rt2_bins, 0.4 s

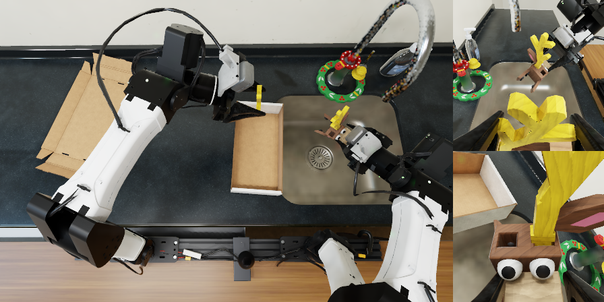R 290 -296 187, 74 45 -51, 68 -53 51, 42. L 327 -63 314, -8 -95 -29, -99 10 -3, 54. Camera 90 1 780, 26 1 -96, 0 -100 -1

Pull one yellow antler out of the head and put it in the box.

0 129 129 128 128 128 128 162 139 124 117 147 177 154 128
